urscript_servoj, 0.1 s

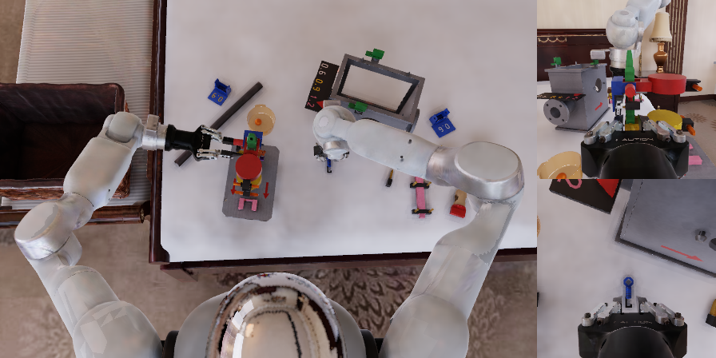R joints 20 58 -85 82 150 -30 57, 510 -180 28, 9 -9 -99, -1 -100 9, 22. L joints 12 -51 42 -51 -60 -26 78, 494 68 152, -11 -98 -17, -99 11 -1, 24. Camera 51 11 1278, 31 -1 -95, 0 -100 1
servoj([0.3533, 1.0110, -1.4818, 1.4268, 2.6121, -0.5151, 0.9931]) # right
rq_move(199) # right
servoj([0.2101, -0.8960, 0.7330, -0.8918, -1.0427, -0.4526, 1.3657]) # left
rq_move(195) # left

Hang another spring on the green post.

servoj([0.3305, 1.0359, -1.4897, 1.3854, 2.5914, -0.5234, 0.9741]) # right
rq_move(202) # right
servoj([0.2112, -0.9126, 0.7385, -0.8944, -1.0375, -0.4470, 1.3489]) # left
rq_move(193) # left
